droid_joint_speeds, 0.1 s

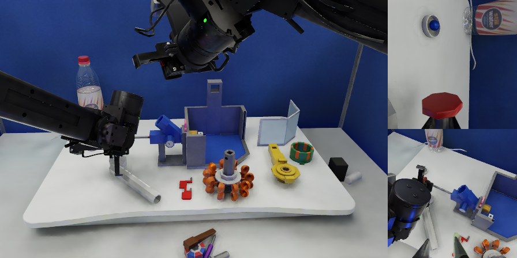R joints 61 95 115 -59 29 20, 293 29 305, 73 36 -58, 44 -90 0, 19. L joints -26 99 61 3 -39 -105, 457 180 82, 84 24 -48, 50 -1 87, 14. Camera -209 29 465, 88 -6 -48, -7 -100 0

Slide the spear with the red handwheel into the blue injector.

[-0.14, -0.47, -0.94, 0.49, -0.04, -0.04, 0.32, 0.00, 0.00, 0.00, 0.01, 0.00, 0.00, 0.67]
